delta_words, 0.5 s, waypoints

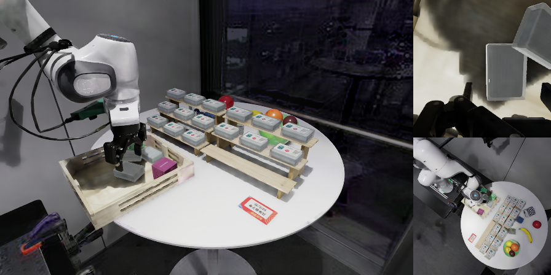R -235 394 564, -11 99 6, 41 -1 91, 77. Camera 453, -1 49 87, 100 1 0

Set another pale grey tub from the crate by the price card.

R left 1 down 37 away 7 tipnear 1 ccw 1 tipleft 1 open 1
